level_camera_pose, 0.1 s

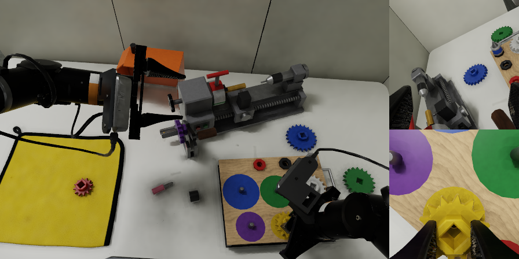R 195 615 142, -21 96 19, 68 0 73, 24. L -31 432 323, 97 24 6, -7 48 -87, 67. Camera 708, 0 86 51, 100 0 0
R549654286479596519568500573024 L492608331597524506493548413067

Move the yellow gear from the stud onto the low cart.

R549655286479596519569500572000
